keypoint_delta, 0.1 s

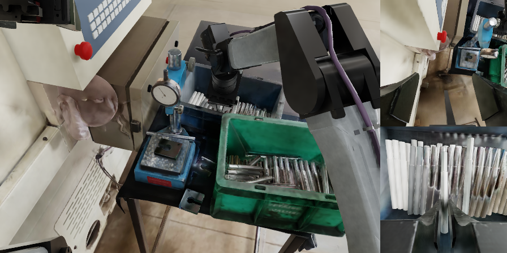R 102 546 591, 13 84 53, 96 3 -27, 11. L -192 190 369, 7 58 81, 100 -2 -7, 87. Camera 617, 2 73 68, 100 -3 0

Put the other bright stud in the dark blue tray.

R502513513527486514506485518 L500500500500499500500499500
